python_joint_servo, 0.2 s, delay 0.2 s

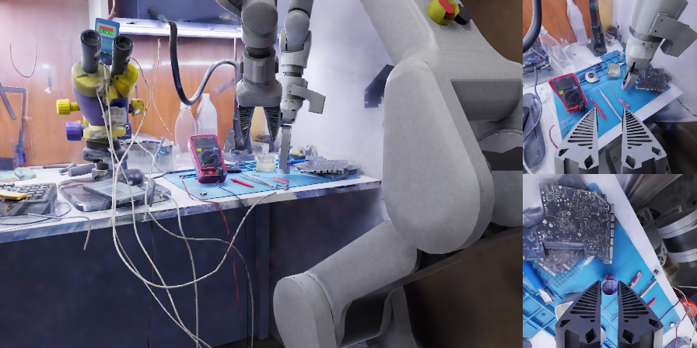R joints 73 20 175 -94 -37 9 -37, 462 -119 41, -6 15 -99, -81 56 14, 37. L joints -79 13 152 -155 -140 -37 44, 373 7 136, 50 -26 -83, -47 -88 0, 59. Camera -643 540 288, 86 -46 -21, -47 -88 1
right.servo_j([1.275, 0.352, 3.057, -1.636, -0.650, 0.149, -0.639])
right.gripper.move(0.037)
left.servo_j([-1.380, 0.232, 2.655, -2.700, -2.443, -0.644, 0.761])
left.gripper.move(0.059)

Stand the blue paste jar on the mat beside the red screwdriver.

right.servo_j([1.256, 0.350, 3.058, -1.629, -0.647, 0.138, -0.627])
right.gripper.move(0.000)
left.servo_j([-1.381, 0.233, 2.655, -2.701, -2.444, -0.644, 0.761])
left.gripper.move(0.060)
